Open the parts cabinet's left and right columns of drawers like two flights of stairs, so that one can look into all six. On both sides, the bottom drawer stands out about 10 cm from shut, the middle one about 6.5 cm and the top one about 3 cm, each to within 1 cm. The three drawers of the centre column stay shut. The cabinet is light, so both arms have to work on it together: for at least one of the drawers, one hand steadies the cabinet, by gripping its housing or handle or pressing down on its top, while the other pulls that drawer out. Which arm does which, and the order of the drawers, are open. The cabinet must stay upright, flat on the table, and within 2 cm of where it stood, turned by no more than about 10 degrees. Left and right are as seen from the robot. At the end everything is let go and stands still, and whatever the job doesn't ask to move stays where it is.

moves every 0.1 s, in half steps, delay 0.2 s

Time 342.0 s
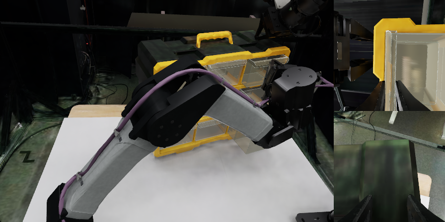C538 R573559419478574563594500533036 L574566392505484599499599516010

R505536498487500494500 L501500494502498490500
R505536498487502494500 L501500494502498490500
R505536498487502494500 L500500496502498490500
R505536498486502496500 L500500496502498490500
R505536498487502494500 L500500496502498490500
R505536498487502494500 L500500496502498490500
R505536498487500494500 L500500496502498490500
R505536498487500494500 L500500496500498489500
R505536498487502494500 L499500497500498491500
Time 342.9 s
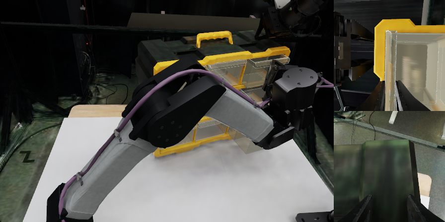C538 R573559419478574563594500533036 L574566391505483598499599517010

R505536498486502496500 L501500498500500491500
R505536498486502496500 L500500500501500492500
R505536498487502494500 L500500500501500492500
R505536498487500494500 L500502500501500492526
R505536498487500494500 L500502500499500493526
R505524498486502496500 L504508502499500497516
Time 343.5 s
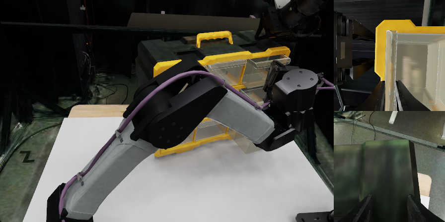C538 R573559419478574563594500533036 L574565390504483598501598517015

R506512496486502496500 L506518501
R507488494490500493500 L514520489497502507500
R508464491495498491500 L519522478498502510500
R514444484510494487500 L513514464494502508500
R519424478525490483500 L506504457491504505500
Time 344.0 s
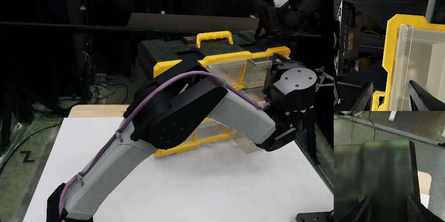C538 R572559419479577560594500533036 L573563389502481598509598519036

R523410473541486481500 L479492458487504499500
R525398467551484479500 L451474463484504493500
R523396467558484477500 L427460468482504486500
R519396476562484479500 L416456472482502481500
R513408490555488485500 L435480480485502489500
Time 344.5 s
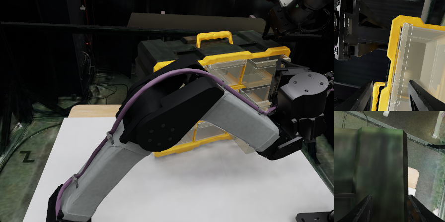C538 R577556414486577563591485539036 L571561380504485599516598514036

R514414493555490485500 L437504483484504493500
R517416490558490482500 L435520484482504496500
R514420489554492487500 L445528487484504502500
R519414482558492486500 L439512490485506495500
R522410479564492484500 L434508495483508488500
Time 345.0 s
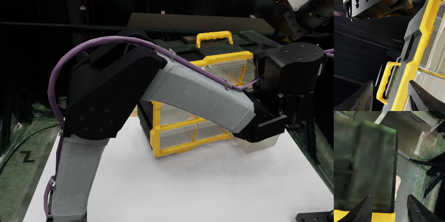C538 R581553409490566575583464542036 L557551376503491600534594507036

R527424468566494479500 L431510502480510487500
R528422462569494478500 L435508509478514481500
R526424461572496479500 L444510519474516480500
R524426460572498481500 L452522525469518480500
R518432460573498484500 L465526526464522482500
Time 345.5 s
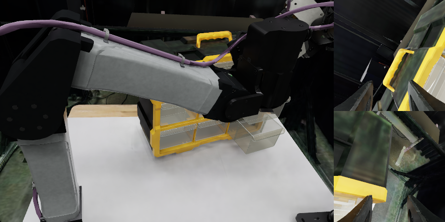C538 R586554401494549587573442537036 L544544375505497600553585500036

R514434458571498488500 L471520527461522479500
R506438452570498494500 L472508525458522475500
R497440446571496498500 L469506521455520474500
R479440443566492509500 L463512519451518478500
R469440441562488518500 L460524515449516482500
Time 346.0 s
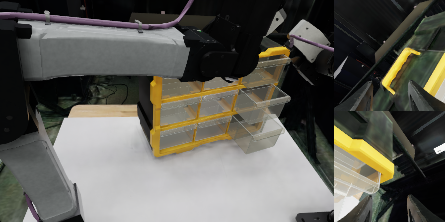C538 R588559391494525597559423524036 L536540381515510598570569483036

R477428453553492523500 L467536505455512493500
R471428457544488530500 L462544501453510497500
R462428457537486534500 L459544499452508499500
R458434455532482536500 L455540502454506500500
R452444461526484531500 L450544504454502501500
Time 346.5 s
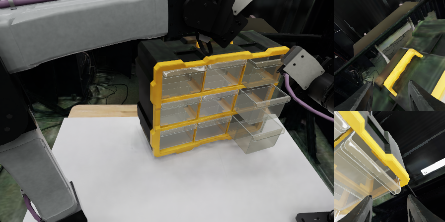C538 R578562382481504598556418515036 L531536386523526594580550466036

R451450467523486528500 L454554501450502504500
R440456472520486524500 L454562501449502506500
R438468477517488516500 L449568502447502507500
R438468482516490514500 L444572499444502508500
R442466483516492514500 L444568497446500509500
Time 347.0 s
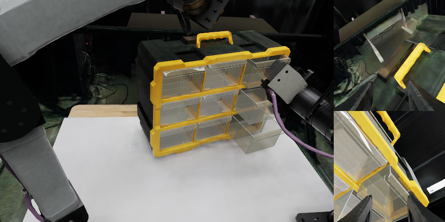C538 R563565375465498594554418519036 L522534390525541588584535459036

R443470486515494511500 L442570492444500508500
R443476486515496511500 L438574486440500507500
R450472489515496511500 L442572483443500505500
R452478490513498510500 L439574475442498503500
R451480492514498508500 L440576467441498500500
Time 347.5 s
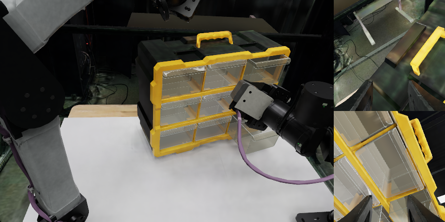C538 R548574373458502591541411521036 L512537395524558578587522456036

R455480493513498510500 L445574465445498500500
R452484494512498507500 L453576464450498500500
R452484494513498510500 L462580462454498500500
R452480494512498512500 L470574463459500499500
R450484495513498510500 L476572465464500502500
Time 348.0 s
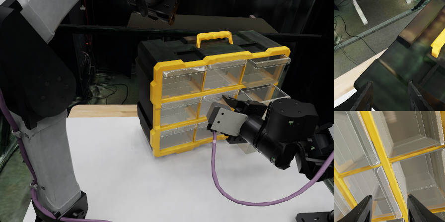C538 R538586371456507590526405520036 L502543395523572565590510458036

R448484495513498510500 L482562466471502502500
R450480495512498512500 L487554466476502505500
R452488494513498510500 L486550468481502505500
R451494496513498510500 L485544469486502502500
R453494497512498512500 L486538472488502503500
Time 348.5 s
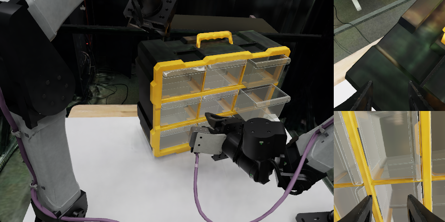C538 R531598370455512589510402518036 L500551394523579557591504458036

R453500497511498509500 L487536475488502501500
R457496499512498512500 L487536479490502502500
R456496500512496512500 L488542477488502501500
R465480500511498516500 L488534477488502501500
R465472504509498519500 L488532477490502502500
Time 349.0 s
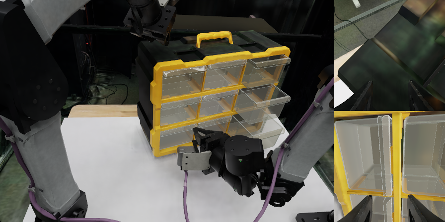C538 R525612369455515588495401514036 L500556394523580556591504458036

R464466506508498521500 L486532476490502502500
R466474509509498519500 L485536474488502501500
R470478509508498517500 L486536476488502503500
R470472509507496518500 L486538476488502503500
R469464510506496520500 L487538475485502504500
